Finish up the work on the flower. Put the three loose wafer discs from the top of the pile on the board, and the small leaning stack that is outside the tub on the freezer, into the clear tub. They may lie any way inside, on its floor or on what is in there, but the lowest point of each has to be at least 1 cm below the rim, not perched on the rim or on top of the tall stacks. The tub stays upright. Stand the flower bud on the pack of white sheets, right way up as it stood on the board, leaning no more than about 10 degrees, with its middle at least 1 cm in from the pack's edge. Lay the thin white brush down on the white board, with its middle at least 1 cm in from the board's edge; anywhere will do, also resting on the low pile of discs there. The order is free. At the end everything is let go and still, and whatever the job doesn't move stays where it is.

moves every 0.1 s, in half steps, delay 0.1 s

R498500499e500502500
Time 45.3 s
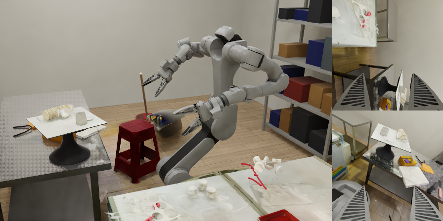C520 R475652759432568473438466571119e560613850 L516658638412537471465407488119e666620704

R491500497496502499500e497508497
R479500495492504499500e494518492
R465500490486508497500e491526488
R454498486482510498500e485532484
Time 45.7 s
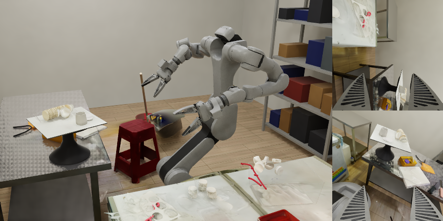C520 R472653758432568471440470574119e559616849 L516658638412537471465407488119e666620704

R441496481480510497500e478538479
R434496477478510496500e471542473
R423492471475510498500e466546469
R418492462473510497500e462548463
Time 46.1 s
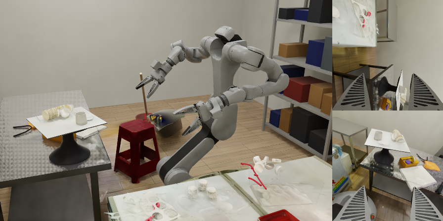C520 R461654753433566466444484581119e554624844 L516658638412537471465407488119e666620704

R414492455472510496500e455548459
R409490446471508498500e449546452
R408490437473504497500e442542448
R409490427474502495500e431536444
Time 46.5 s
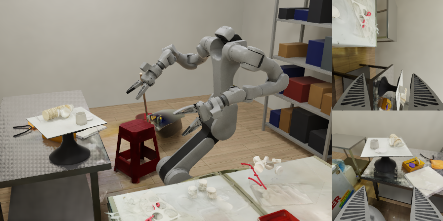C520 R446656742434562457447502585119e545633835 L516658638412537471465407488119e666620704

R408486418475502498500e428528440
R411484411479500499500e424520439
R415482404483496500500e420510438
R416478402487494502500e416500436
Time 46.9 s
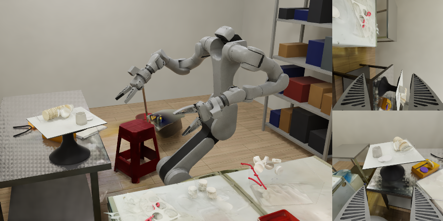C520 R430658725437559449446515583119e531637823 L516658638412537471465407488119e666620704

R423478400490494503500e416490436
R426474404494494504500e420482440
R429472407498492506500e421474442
R432470416502492507500e426468446
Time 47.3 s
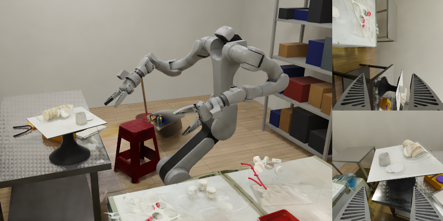C520 R418658705441557443441517579119e516635812 L516658638412537471465407488119e666620704

R435468426503494510500e433462451
R439468434505494510500e440460455
R443470446507494511500e446458460
R446468455507496511500e453458466
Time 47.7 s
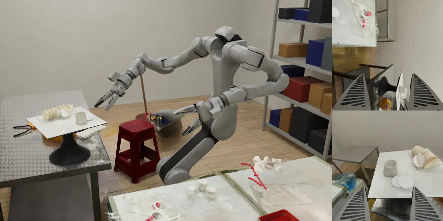C520 R408656692441557443436510577119e505628803 L516658638412537471465407488119e666620704

R451470466507496511500e461460471
R454470475507498511500e468464476
R464476483506498508500e474470482
R473480486504498508500e481478487
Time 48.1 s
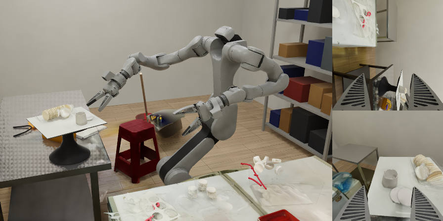C520 R400653687439557445434502575119e498622798 L516658638412537471465407488119e666620704

R482486491e488486492
R493494495e494494494
hold
hold
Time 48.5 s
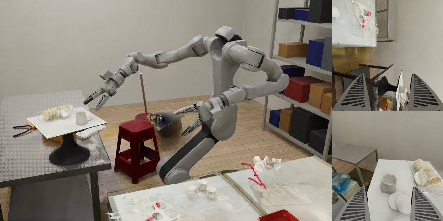C520 R398652686437556445434500575119e496620797 L516658638412537471465407488119e666620704

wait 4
R490508492e496500488
R468526476499502497500e493504466
R450548457e489506441
R445556446e491504429
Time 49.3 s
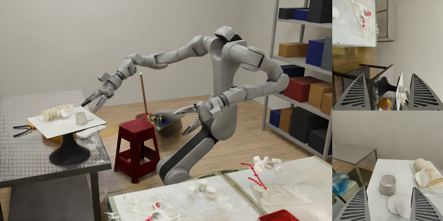C520 R392657683437556446435500576119e496621792 L516658638412537471465407488119e666620704

R455552448502498501500e494502432
R471534462e496500452
R490512480e499500478
R498498493
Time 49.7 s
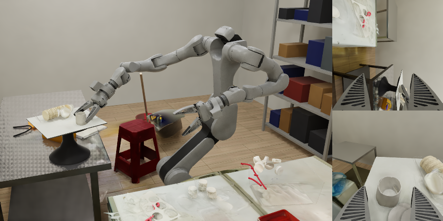C520 R385665676438557446434500575119e495621782 L516658638412537471465407488119e666620704

R499498497
hold
hold
R500496500
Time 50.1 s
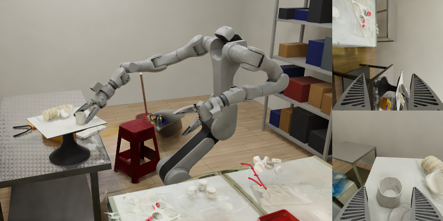C520 R385665675438556446434500575119e495621781 L516658638412537471465407488119e666620704

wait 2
R500498500499500502460
R500498500499500502460
R500502500500500500460
R500504500500500500481
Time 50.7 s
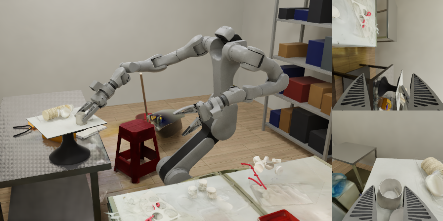C520 R385665675438556445434500575067e495621782 L516658638412537471465407488119e666620704

R500504500500500500489
R500502500500500500492
R502502501500500500492
R502502501500500500492
R500490500
R500478500
R500468500
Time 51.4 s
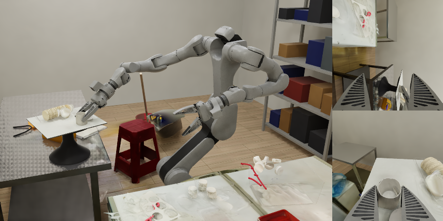C520 R386664675438556446434499575064e494621782 L516658638412537471465407488119e666620704

R498458499
R498458499
R498458499
R498464499
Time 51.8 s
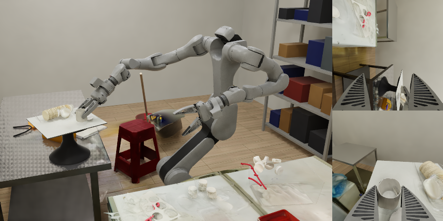C520 R386658675438556446434499575064e493619782 L516658638412537471465407488119e666620704

R498476499
R498486499
R498490499
R498490499
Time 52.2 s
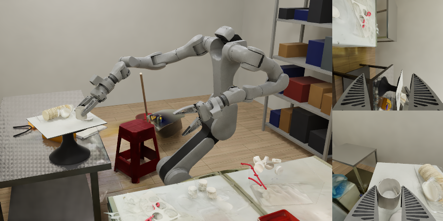C520 R385656675437556446434499575064e493618782 L516658638412537471465407488119e666620704

R500490500
R500490500
R500494500
hold
hold
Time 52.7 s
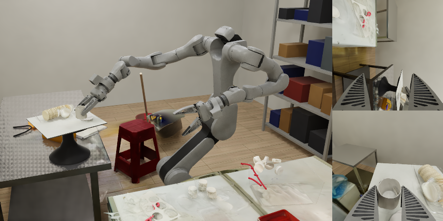C520 R385655675437556445434499575064e493618782 L516658638412537471465407488119e666620704

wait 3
R499492504498502499490e500502500
R494474517494508500490e506510506
R488458540487516500490e514524515
R484448569483522500490e523536525
R481444601483526500490e530542534
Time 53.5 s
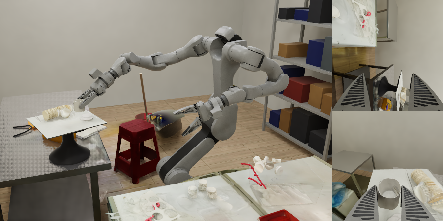C520 R381643683431550448443506582064e495621785 L516658638412537471465407488119e666620704

R480446629485530501490e533544539
R482452646486532504490e535542544
R488462647490530505490e536536542
R496476626495524502490e528528533
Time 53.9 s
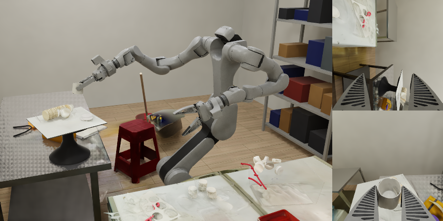C520 R376627712418541460462514591064e500627791 L516658638412537471465407488119e666620704

R502492579500514500490e518516521
R503506529e509508510
R503508503
R502506501
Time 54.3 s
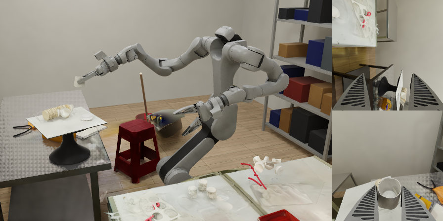C520 R375626722416541465468514594064e502629795 L516658638412537471465407488119e666620704

R503506499
R503506499
R501506498
R501506498
R501504498
R500504500
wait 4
R493512508498504499490e504504499
R469542534497508497490e508510501
R442586567498516493490e513514500
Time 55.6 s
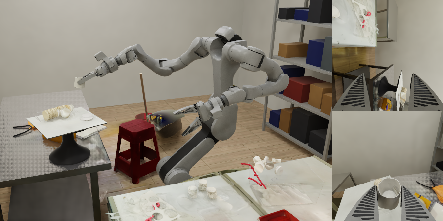C520 R373630724415541466470515594064e504631795 L516658638412537471465407488119e666620704

R427628604499522491490e516520502
R427660629501524490490e523524502
R438690652507524487490e525526500
R456700665510522489490e525526500
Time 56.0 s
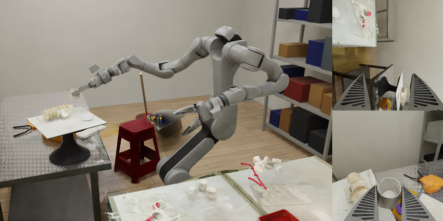C520 R358659749414547481486514598063e507635795 L516658638412537471465407488119e666620704

R482698665514518490490e528526504
R504686656516514491490e527524503
R520660635516510491490e523520502
R526624600513504492490e518516502
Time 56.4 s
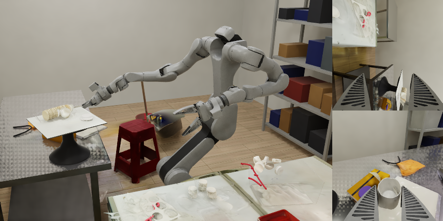C520 R358697779416554495496503600063e512639796 L516658638412537471465407488119e666620704

R518574562508502496490e512508502
R507528528e506504502
R500502506
R498496499
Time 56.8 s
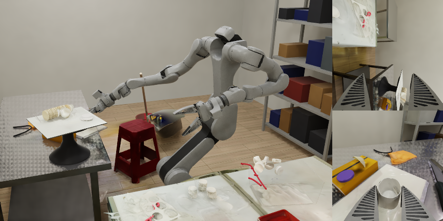C520 R360706787417556497497500600063e514640795 L516658638412537471465407488119e666620704

R498496499
R498496499
R498496499
R498496499
R498496499
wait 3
R497520503e495498490
R497556503e488498468
R501568498e488498462
R503538492e492498476
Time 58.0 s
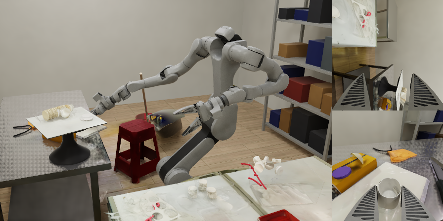C520 R360715788417556497497499600063e513641793 L516658638412537471465407488119e666620704

R499506496
hold
hold
hold
R501500498501500498519 L500500500500500500479
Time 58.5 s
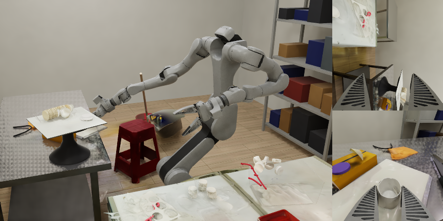C520 R360715787417556497497499600063e512640791 L516658638412537471465407488119e666620704

R501502498501500498519 L500500500500500500479
R498500499500500500514 L500500500500500500492
hold
hold
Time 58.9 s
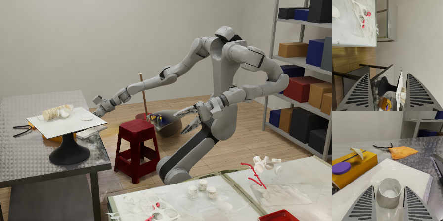C520 R360716787417556497496499600079e512641791 L516658638412537471465407488097e666620704

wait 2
R504490499
R509478499
R514476503 Le520494461
R518480504 Le528492446
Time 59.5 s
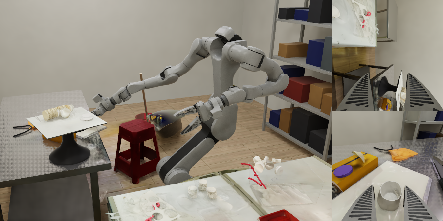C520 R361711787417555497496500600079e514641794 L516658637412537470465407488097e667620703

R516480503 L501502504
R514482503
R514484503 Le517492459
R514486503 Le520492450
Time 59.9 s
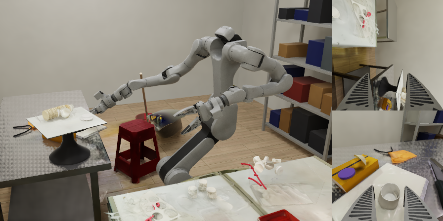C520 R363706787417555497496500600079e516642798 L516658638412537471465407488097e669619698

R512488502
R510490501
R508496503
R509498503501500498460
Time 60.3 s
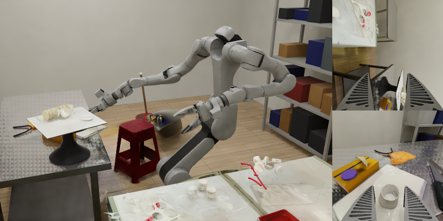C520 R364704787417555497496499600079e518643800 L516658638412537471465407488097e671618693

R512496502501500498460 Le509496474
R512494502500500500464 Le509496475
R510496501500500500490
R510498501501500498496
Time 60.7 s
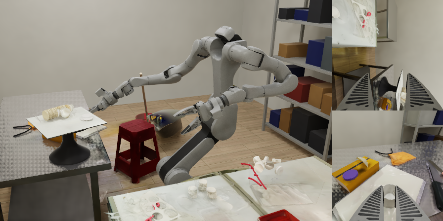C520 R366702787417555497496499600025e519643801 L516658638412537471465407488097e672617691

R510498501
R509498503
R509498503
R508498503
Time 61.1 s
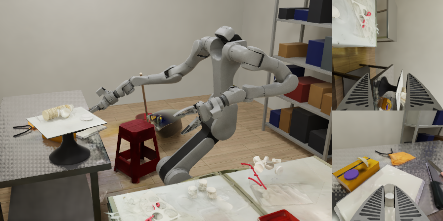C520 R367701787417556497496499600025e520643803 L516658638412537471465407488097e672617691

R508500501
R508500501
R506500502
R506500502
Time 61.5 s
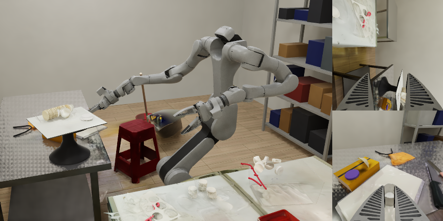C520 R367700787417556497496499600025e521643803 L516658638412537471465407488097e672617690

R508500503
R508500501
R508500503
R506500502
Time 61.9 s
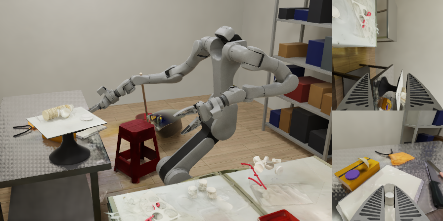C520 R368699787417556497496499600025e521643804 L516658638412537471465407488097e672617690

R506500502
R508498501
R508500501
R506502502
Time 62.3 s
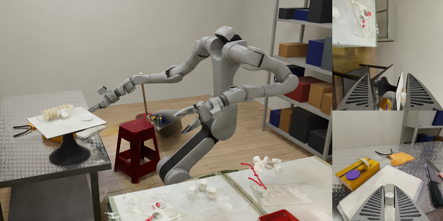C520 R369698787417556497496499600025e522643804 L516658638412537471465407488097e672617690

R504504501
R504502501
R504502501
hold
hold
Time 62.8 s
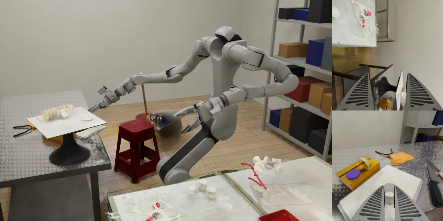C520 R369699787417556497496499600025e522643805 L516658638412537471465407488097e672619690

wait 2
L496500499e498504499
L487502495495502502500e491516497
L470506494490502505500e481534493
L456510493483504507500e469552491
L439510491478506507500e456566486
L420510497473510510500e443580482
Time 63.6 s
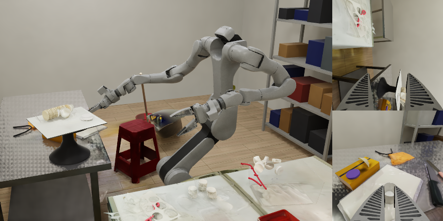C520 R369699787417556497496499600025e522643805 L508660637410531470469405497097e666627688

L401506505469514510500e428588476
L382504515466516511500e413592471
L365496528461520514500e398592466
L351492543459524513500e384588461
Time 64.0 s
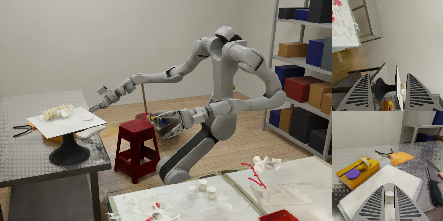C520 R369699787417556497496499600025e522643805 L486662641405517475478405521097e651642683

L339486559457526512500e371580458
L332480574453530513500e359570454
L329476586451532512500e350556451
L328474596449534512500e344542449
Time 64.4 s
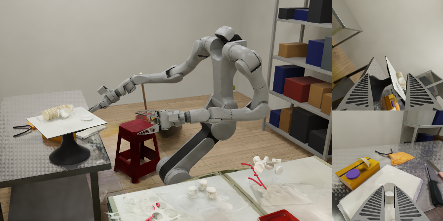C520 R369699787417556497496499600025e522643805 L455660656400504493493415552097e625655675

L332472602446534508500e338526447
L342474603445534506500e338508447
L353474596443534505500e342492448
L365482586444532503500e348476450
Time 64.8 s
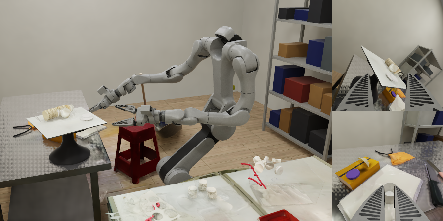C520 R369699787417556497496499600025e522643805 L425657678401501517513440579097e596658666

L379486572444530501500e357464454
L394492554445526500500e369454458
L405494534448522498500e382448462
L417496517452518498500e395444467
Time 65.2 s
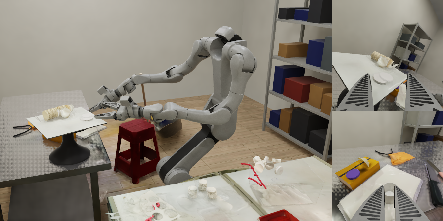C520 R369699787417556497496499600025e522643805 L404658692407512534530472591097e571651658

L430496505456514497500e411444470
L443496493461510497500e426448476
L455496484468508495500e443454482
L468496482476504496500e458464487
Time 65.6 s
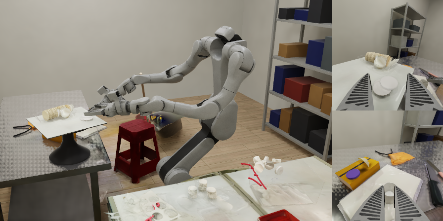C520 R369699787417556497496499600025e522643805 L394658693411523538538494592097e557643653

L479496488485502499500e475478491
L489498490492500499500e489490496
L493500489
L496500492
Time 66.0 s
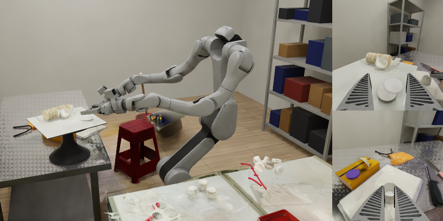C520 R369699787417556497496499600025e522643805 L391658693411526538539499592097e553639652

L496500492
L498500493
L498500493
L498500495
